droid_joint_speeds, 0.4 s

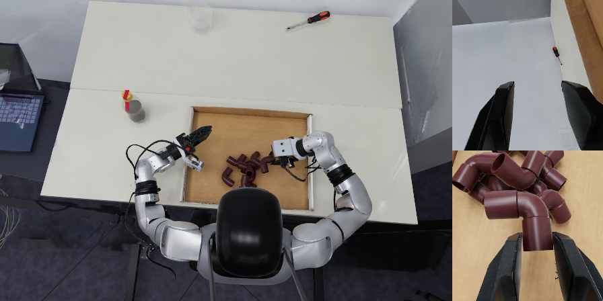R joints -46 -55 37 3 17 14 77, 268 -92 75, -11 64 -76, 98 20 3, 22. L joints -21 36 10 17 76 -65 16, 329 110 126, 60 -80 1, 13 8 -99, 39. Camera -24 53 1003, 32 0 -95, 5 -100 2

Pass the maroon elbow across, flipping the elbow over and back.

[-0.86, 0.66, 0.21, 0.51, -0.16, 0.71, -0.31, 0.87, -0.07, -0.17, -0.25, 0.07, 0.22, -0.01, 0.36, 0.53]
